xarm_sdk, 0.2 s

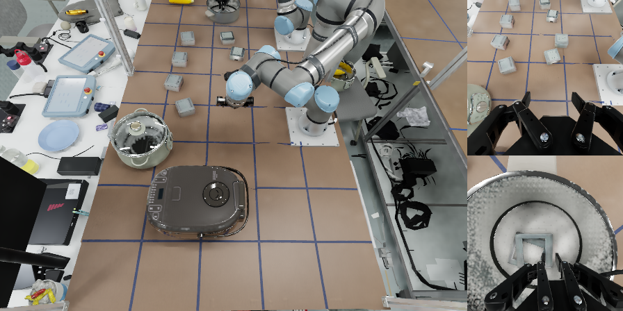R 500 -654 33, 0 0 -100, 76 -65 0, 28. L 426 452 256, 0 -50 -87, -100 -1 0, 88. Camera 469 1124 1033, -4 -48 -87, -100 0 5
right.set_servo_cartesian([500.2, -654.0, 32.6, 179.9, 0.3, 49.2])
right.set_gripper_position(267)
left.set_servo_cartesian([425.9, 452.3, 256.0, 179.8, -29.8, -89.4])
left.set_gripper_position(850)

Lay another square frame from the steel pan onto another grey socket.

right.set_servo_cartesian([499.3, -652.4, 29.5, 180.1, 0.3, 49.2])
right.set_gripper_position(269)
left.set_servo_cartesian([425.9, 452.3, 255.9, 179.8, -29.8, -89.4])
